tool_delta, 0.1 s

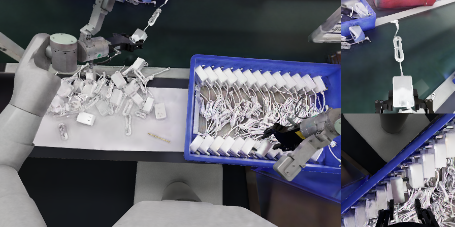R 301 662 72, -25 96 -9, -71 -12 69, 39. L -125 656 411, 57 62 54, 78 -21 -59, 36. Camera 767, -1 97 23, 100 1 0

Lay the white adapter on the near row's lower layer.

R497529469483495498509 L502563505490506493464
